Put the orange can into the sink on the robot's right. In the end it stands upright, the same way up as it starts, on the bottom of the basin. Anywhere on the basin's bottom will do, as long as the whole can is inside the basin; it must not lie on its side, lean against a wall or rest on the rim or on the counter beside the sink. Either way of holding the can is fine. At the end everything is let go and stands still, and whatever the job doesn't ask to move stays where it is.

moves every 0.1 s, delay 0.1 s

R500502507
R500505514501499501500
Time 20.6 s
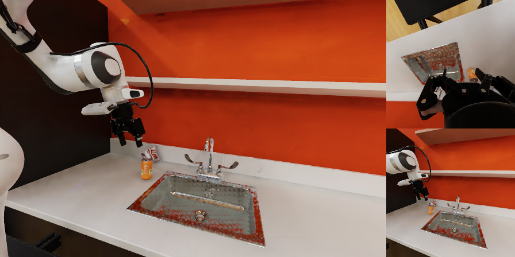C510 R446548400521597510415513551087e410440285

R499508524
R499510533502498501500
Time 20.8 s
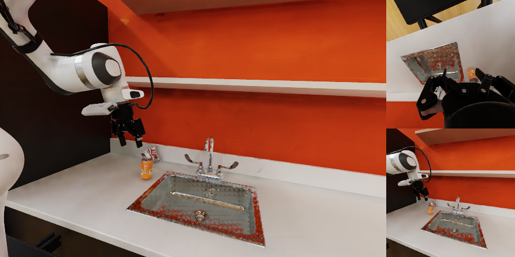C510 R446549401521597511415512551087e411439286

R499514542503498502500
R500517549503497502500
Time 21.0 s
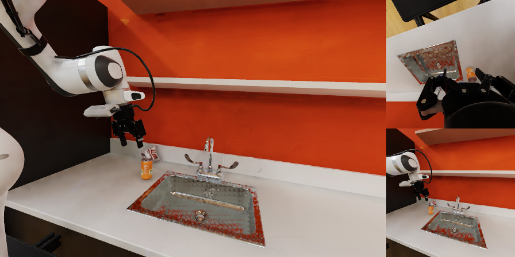C510 R445550405519597512414511550087e412439290

R501519552503497502500
R502520554503497502500
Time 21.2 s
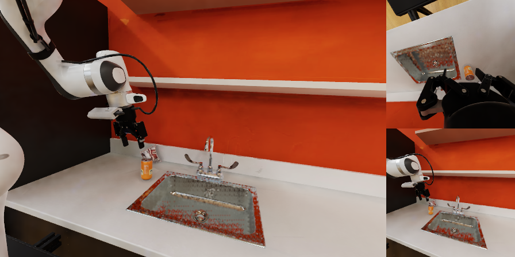C510 R445553410518597514413509549087e414438296

R502521554503498502500
R503522554503498501500
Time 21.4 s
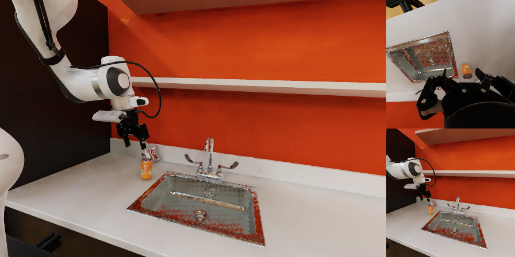C510 R444555417516597516412507547087e417438303

R502523554503498501500
R502525553503498502500
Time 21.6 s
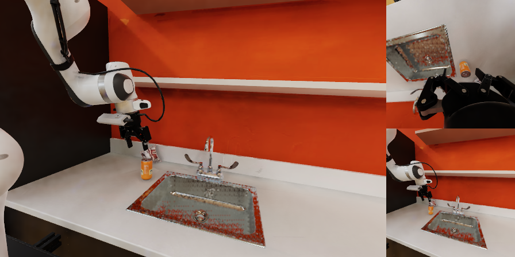C510 R444558424515597518411505546087e420439310

R502524550503498502500
R502519539503499501500
